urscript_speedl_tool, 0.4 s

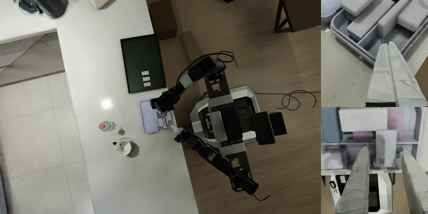R 22 1187 127, -24 97 -6, -19 1 98, 31. L 79 1213 -16, -71 40 57, 63 0 78, 0. Camera 1234, 0 100 9, 100 0 0

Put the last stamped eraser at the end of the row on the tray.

speedl(in_tool([0.000, 0.001, 0.000, 0.00, 0.00, 0.00]), a=5) # right
rq_move(176) # right
speedl(in_tool([0.000, 0.001, 0.001, 0.00, 0.00, 0.00]), a=5) # left
rq_move(255) # left
